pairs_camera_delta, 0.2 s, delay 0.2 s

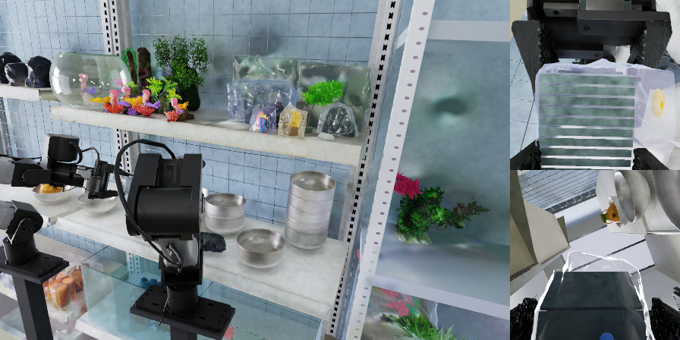R -293 50 849, -78 -10 62, -18 98 -7, 73. L -337 41 838, 96 19 19, -18 98 -6, 46. Camera 507, 5 -95 -31

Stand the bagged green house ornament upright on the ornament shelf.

R: position x=-1 y=-3 z=+1 rotation rx=+1.8 ry=+0.4 rz=+0.3 grip=+1 | L: position x=+0 y=+0 z=+0 grip=-46
